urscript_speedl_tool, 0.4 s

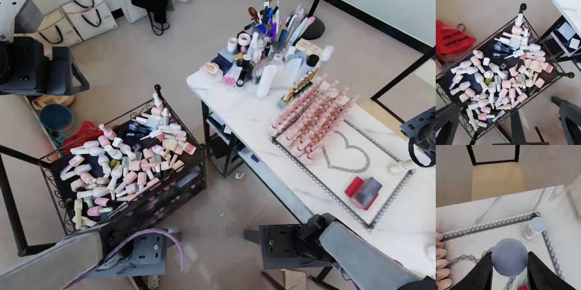R 496 359 189, 66 68 32, 45 -2 -89, 30. L -275 249 223, 0 90 44, 100 -1 3, 90. Camera 665, 3 91 41, 100 -3 0

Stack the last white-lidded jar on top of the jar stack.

speedl(in_tool([0.039, 0.123, 0.054, 0.00, 0.01, 0.00]), a=5) # right
rq_move(255) # right
speedl(in_tool([0.000, 0.000, 0.000, 0.00, 0.00, 0.00]), a=5) # left
rq_move(0) # left
